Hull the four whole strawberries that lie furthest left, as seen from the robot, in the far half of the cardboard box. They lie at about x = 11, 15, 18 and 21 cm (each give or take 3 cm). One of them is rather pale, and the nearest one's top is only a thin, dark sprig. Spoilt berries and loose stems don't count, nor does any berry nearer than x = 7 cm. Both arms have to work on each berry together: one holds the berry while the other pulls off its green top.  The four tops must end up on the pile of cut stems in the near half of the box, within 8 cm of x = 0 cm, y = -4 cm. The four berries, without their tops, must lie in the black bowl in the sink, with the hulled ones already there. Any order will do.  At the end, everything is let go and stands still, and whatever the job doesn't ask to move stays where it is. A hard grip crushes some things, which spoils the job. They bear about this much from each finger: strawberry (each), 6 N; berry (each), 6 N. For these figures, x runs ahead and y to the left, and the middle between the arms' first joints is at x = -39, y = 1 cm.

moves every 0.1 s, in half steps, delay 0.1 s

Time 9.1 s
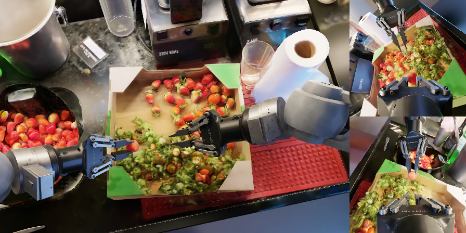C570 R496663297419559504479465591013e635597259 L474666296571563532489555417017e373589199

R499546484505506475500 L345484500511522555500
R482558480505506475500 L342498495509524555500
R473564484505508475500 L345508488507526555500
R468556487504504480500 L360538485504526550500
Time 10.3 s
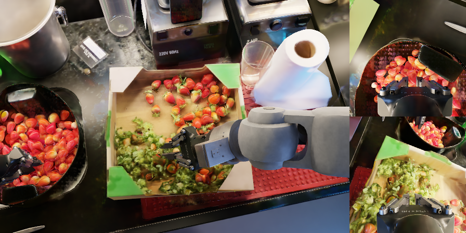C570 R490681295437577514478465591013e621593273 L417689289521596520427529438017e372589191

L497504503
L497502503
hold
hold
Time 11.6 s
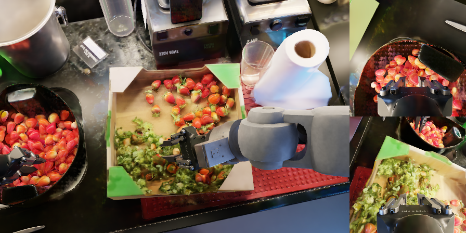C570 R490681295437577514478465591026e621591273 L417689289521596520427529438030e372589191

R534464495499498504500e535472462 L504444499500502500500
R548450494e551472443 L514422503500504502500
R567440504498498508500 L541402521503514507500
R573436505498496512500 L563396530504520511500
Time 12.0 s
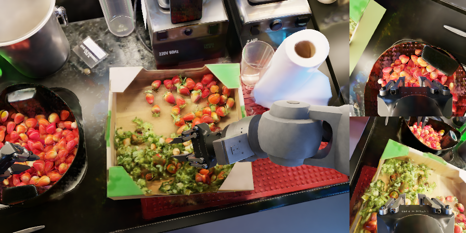C570 R498673294435575512477465591028e629588265 L418678289520596519426527439031e373586192

R584440520498500512500 L597408545503528515500
R587442525497498514500 L613426555501532516500
R581452532498498512500 L628456562501536516500
R575460534500500510500 L629472568501534516500
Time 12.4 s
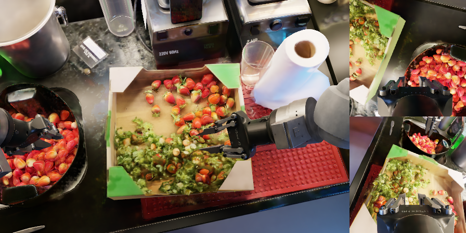C570 R513661296428570507476466591028e642591247 L438662299513598516413519456031e381574210

R552472525500500508500 L633498565498534518500
R535482520499502506500 L633510569498534518500
R516490510 L627534566497532516500
R507496506 L623548567497530514500
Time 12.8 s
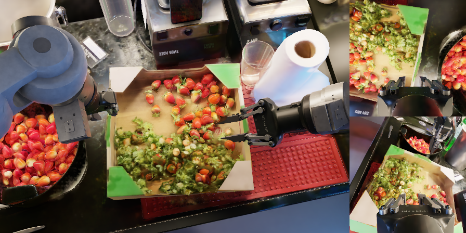C570 R522657300425566507477465591028e646595239 L466662312504599513402507479031e401566237

L599562554496524509500
L580568546496518507500
L544560534497510503500
L526548520
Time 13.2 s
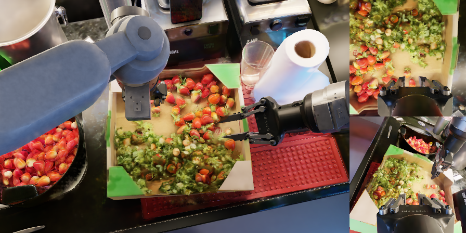C570 R523656301425566507477465591028e646595238 L485675321499599510400500496031e421571254

L502524511e502530511
L502508502e497518505
hold
L500496502
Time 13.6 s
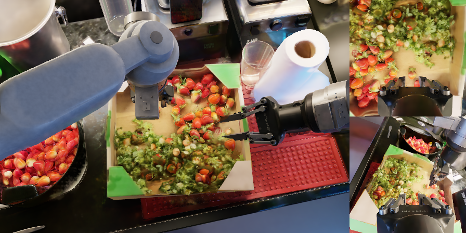C570 R523656301425566507478465591028e646595238 L487680323499600510400500497031e423576257

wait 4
L500508502
L500516502
L500532502500502502500
L499544504
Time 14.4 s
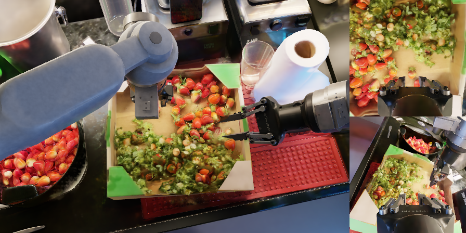C570 R523656301425566507478465591028e646595238 L487681324499599510400500497031e423578257

L502544502e498540510
L500538502e494540507
L502522500500500498480
L502510502500500498480
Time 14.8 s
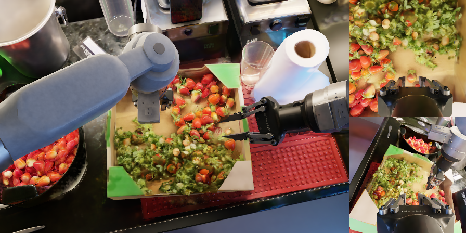C570 R523656301425566507478465591028e646595238 L486689325498599510400499497029e423583259

L502504500500500500486
L502504498500502500495
hold
L503502497
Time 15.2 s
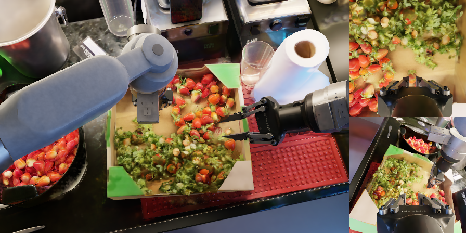C570 R523656301425566507478465591028e646595238 L486689325499599511400499497015e423584259

L503502497
L503502497498500500507
hold
hold
hold
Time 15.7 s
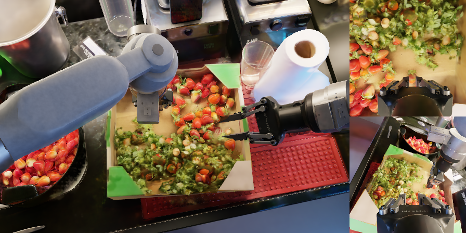C570 R523656301425566507478465591028e646595238 L487689325499600510400499498015e423584259

L500492498
L500482498
L501462494503494497500
L500450490504488493500
R496498499 L500446482507470479500
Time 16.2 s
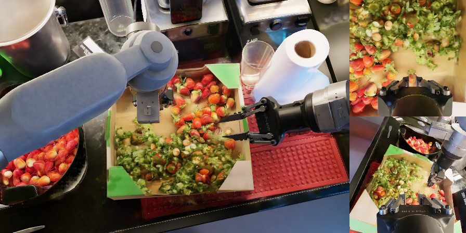C570 R523656301425566507478465591028e646595238 L487685324500599510400501495015e421582257

R492498498 L504448472509454469500
R475496493 L501458457505438456500
R460494487 L511468447501428445500e384536418
R443496480500498498500 L504476442494424440500e381558405
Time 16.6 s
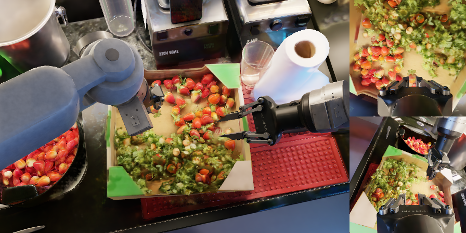C570 R520656301425566507478465591028e645594240 L487675319520596519414527458015e405582246

R433496480 L511480437489428434500
R425502476501498496500 L509480439484430431500
R427508478 L507484438478434432500
R431516479 L506488442473442433500
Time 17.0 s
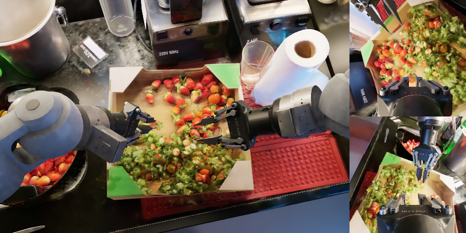C570 R507655298426567508479465591028e640589249 L489670309551581531469550420015e384595225

R438520485 L505490446473448435500e455532396
R453520488 L501496457475462452500e471506424
R465518493500500498500 L501498465481476465500
R480512496 L501496484490488479500
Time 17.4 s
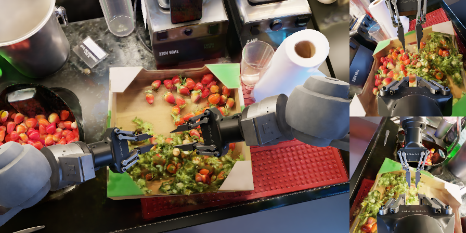C570 R496658296426567508478465591028e634586259 L490668300569562538517537409015e375601207

R491506496 L498502491495496493500
R497502497 Le502478502
R497500497 Le502478502
hold
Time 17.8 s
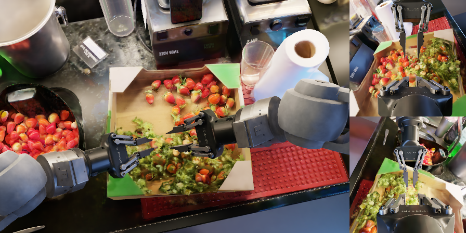C570 R495660296427567508478465591028e632586261 L489668298571559538522533408015e374601204

hold
hold
hold
hold
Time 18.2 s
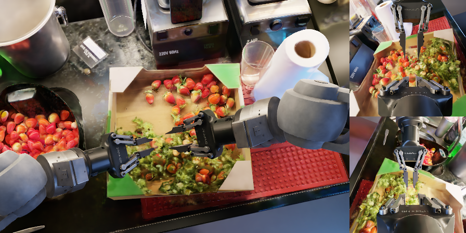C570 R495660296427567508478465591028e632586261 L490668298571559538522533408015e374601205

hold
hold
hold
R496506501
R492510500
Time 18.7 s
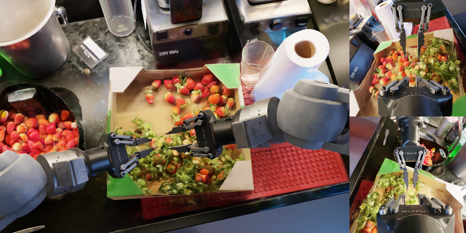C570 R494660296427567508478465591028e631586262 L489668298571559538522533408015e374600205

R485518501
R481522504
R481522504
R485520503
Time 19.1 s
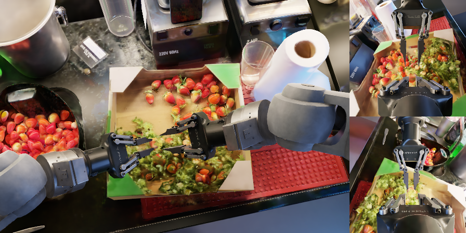C570 R491663296427567508478465591028e629586265 L490668298571559538522533408015e374600205

R491514504500500500482
R495508503500500500482
R499504504500500500487
hold
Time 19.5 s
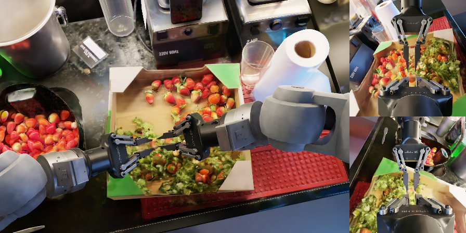C570 R489665296427567508478464591014e627586267 L490668298571559538522533408015e374600205

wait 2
R502502500500500500507
hold
R504500499
R508496500
R515490499 L496498501498498500500
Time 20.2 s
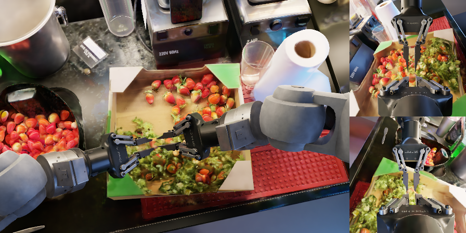C570 R489664296426567508478464591014e627586267 L490668298571559538522533408015e374600205

R518486500 L489498502e500478500
R522484501 L458496507489488506500e498470489
R521482498 L433492508480482508500
R520490492500502498500 L395484514471472512500
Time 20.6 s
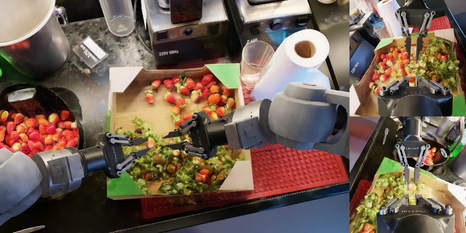C570 R493662296426567508478465591014e630586264 L485667298569562538526528407015e374596203

R521500486501502496500 L367480519466464515500
R518522475502502492500 L348480523466456517500
R513538468502504488500 L341488519463450519500
R499558465503504486500 L341506515467448520500
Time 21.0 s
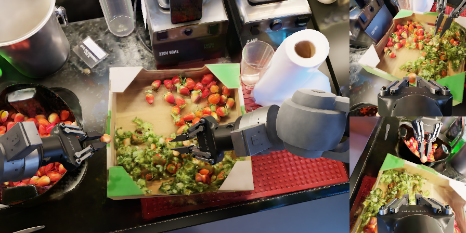C570 R497664294430570511478464591014e631586262 L459664300551579535548508413015e373590198

R489570467503502486500 L343522516471446520500
R478566477501502488500 L351558507473450523500e544362522
R472556488500502492500 L358576507479454522500e538412531
R474538497 L404588500487470514500
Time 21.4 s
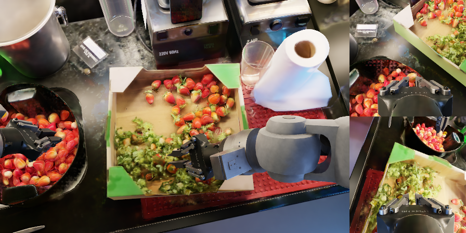C570 R494677289436576514478465591014e626587268 L432671302528590532574501433015e378570199

R484524501e468486526 L441588498492482509500
R491510504e479478514 L472572496495490503500e513496535
R497504503 L488552498e519482535
R499498504 L492526500
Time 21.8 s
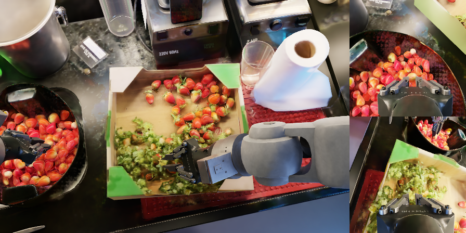C570 R491681289437577514478465591014e620586273 L422686302521593531582501442015e381567206

L492514498
L496506499e512484513
Re496486501 L496506499e512482511
Re496486501 L494502501
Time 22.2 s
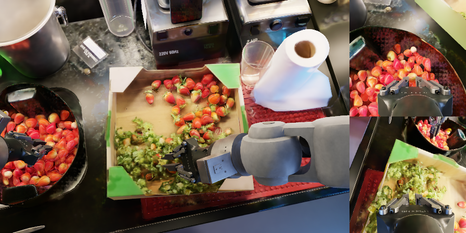C570 R491681289437576514478465591014e619585273 L421689302520593531582501442015e383565208

L494502499
L496502499
L496502499
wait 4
R500500500500500500515 L500500500500500500516
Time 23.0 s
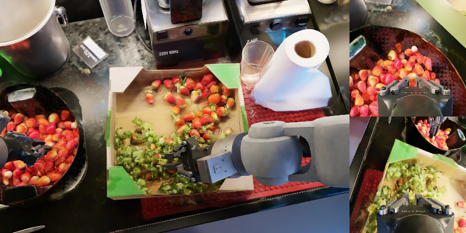C570 R491681289437576514478465591014e619584273 L421689302520593531582502443015e384564209

R502500500500500500515 L500498500500500500516
R509490498500500500511 L497486495500500500512e523464507
R515480497 L498476491e528450504
R533464497500498502500e537476459 L504448493500498502500
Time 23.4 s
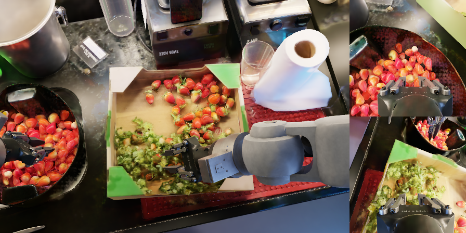C570 R492680289437576514478465591028e621583272 L420687302520593531582501443030e386560209

R547452498499498504500e554476440 L514426493498494502500
R563440511498498508500 L543404507500484500500e540434486
R570436517498498510500 L568398518500474500500e559422500
R580438535498498512500 L597414527497466503500
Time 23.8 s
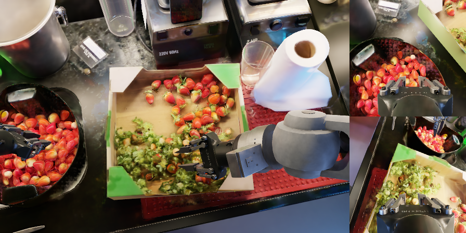C570 R502670289434574511476466591028e631581260 L425671303517593532588501452030e393549207

R583442544499498514500 L619434537500460502500
R579452553499500514500 L638464544500458500500
R569458549498500512500 L639486548502456500500e641446585
R552472544498502508500 L638514554504456501500e447648624
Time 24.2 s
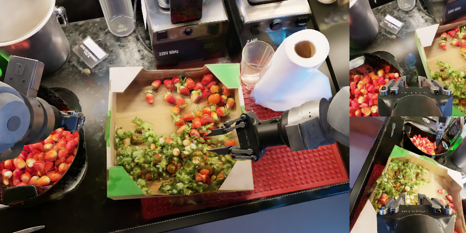C570 R517659295427568507476465591028e643588243 L449660311506593535599500483030e409540218

R538480535 L632530561506454501500
R519492514 L628556564506446493500e410808665
R509496508500500502500 L634564573506440489500e505752659
R503498503 L600576558502448488500e546686618
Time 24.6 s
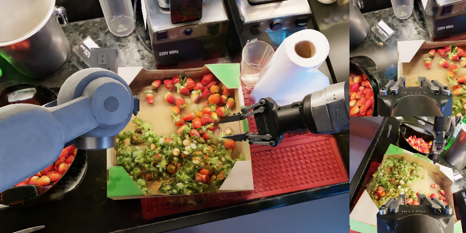C570 R523656300426566507478465591028e646591239 L471667323494591541600503507030e407563240

R503500503 L570576537498474491500
L520538533502490498500
L508522518e506544511
L499510506e495536503
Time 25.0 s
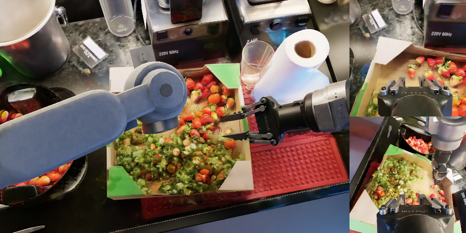C570 R523656301425566507478465591028e646591239 L483679330490591540597499525030e415586255

L502506498
hold
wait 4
L499508504
L498516508
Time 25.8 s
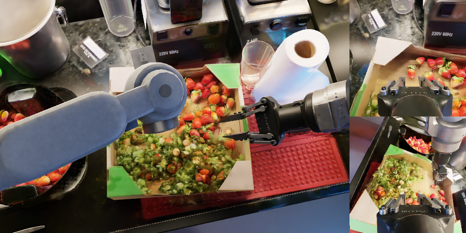C570 R523656301425566507478465591028e646591238 L483680331491591540597499525030e414590256

L498528512
L497538516
L497540514e505534505
L495534513e505532505
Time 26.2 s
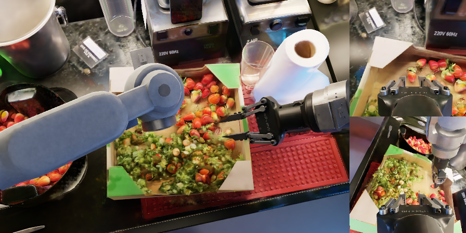C570 R523656301425566507478465591028e646591238 L482685334491591540597499525030e415593256

L501520506498500500481
L503508505500500500481
L504504501500500500486
L504504499500500500495
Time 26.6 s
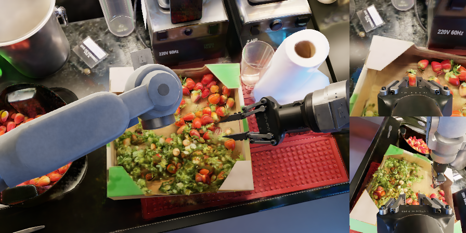C570 R523656301425566507478465591028e646591238 L481689335490591540597499525014e415596257

hold
L504502499
hold
L503494495
L504484493
L506466483500506498500
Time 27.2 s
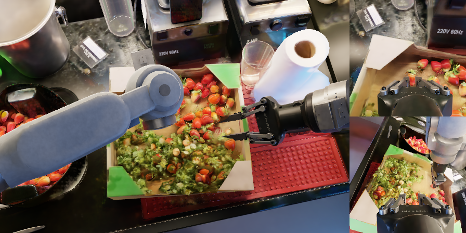C570 R523656301425566507478465591028e646591238 L482689335490591540597500525013e415596256

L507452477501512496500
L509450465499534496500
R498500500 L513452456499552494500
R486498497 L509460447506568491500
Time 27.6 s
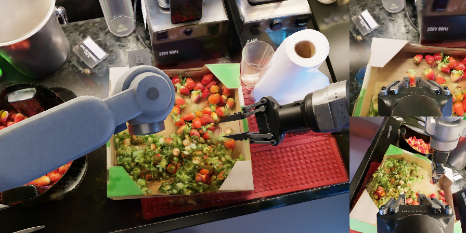C570 R523656301425566507478465591028e646591239 L483680329499592540600497508013e408592251

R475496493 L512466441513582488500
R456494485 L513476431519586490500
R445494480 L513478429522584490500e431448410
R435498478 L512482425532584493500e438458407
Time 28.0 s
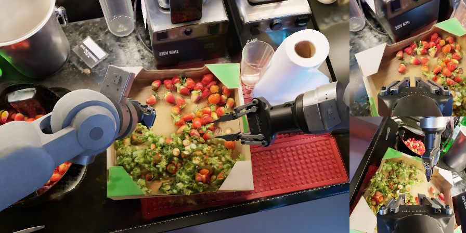C570 R517655300425566507479465591028e644588242 L486673320530585543588493452011e391590236

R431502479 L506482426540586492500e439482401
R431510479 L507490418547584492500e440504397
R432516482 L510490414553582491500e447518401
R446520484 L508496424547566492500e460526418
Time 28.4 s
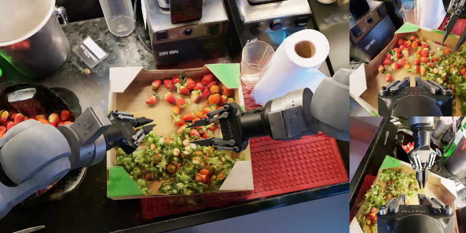C570 R504655297425566508479465591028e637582252 L488669308558570542549512414011e381586219

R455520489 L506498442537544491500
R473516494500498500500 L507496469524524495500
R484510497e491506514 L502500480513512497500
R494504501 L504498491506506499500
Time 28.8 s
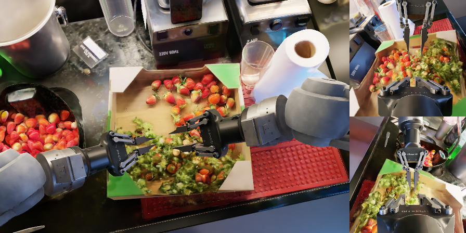C570 R496659295425566506477465591028e632579259 L489668299572557539524532408011e376591208

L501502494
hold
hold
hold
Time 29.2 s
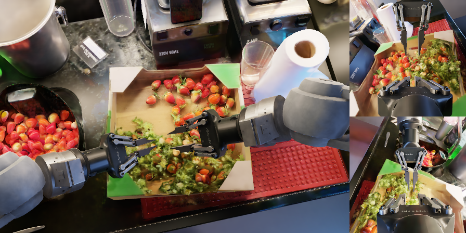C570 R496659295425566506477465591028e631580260 L490668298573556539523533408011e375591207

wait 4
L493500513496498501519
L488498526491494504519
L475500558481482512515
L471502578469472520500
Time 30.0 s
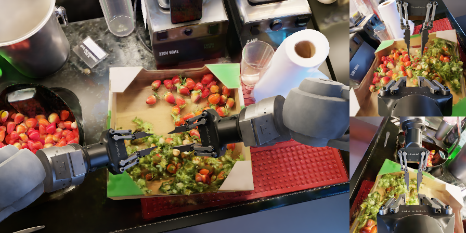C570 R496659296425566507478465591028e631580260 L488668301570561537525528407028e378589211

L471510600461458529500
L470520614458448536500
L478530602467452532500
L484534593476456528500e621418603
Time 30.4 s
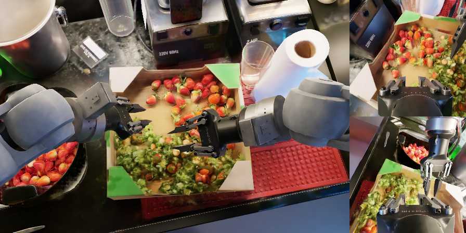C570 R496659296425566507478465591028e631580260 L484673319544583533549509414030e390580231

L489536563484470517500e604424571
L483524550495482515500
L482518527499490506500
L496508509
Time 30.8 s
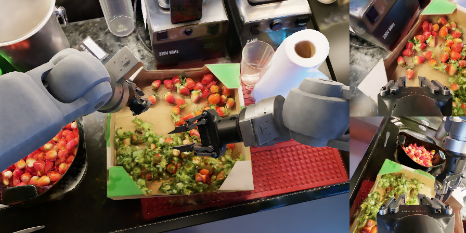C570 R496659296425566507478465591028e631580260 L483679330528591531564507423030e407570244

L495502503e504494501
L495500503e504492501
L498500502
hold
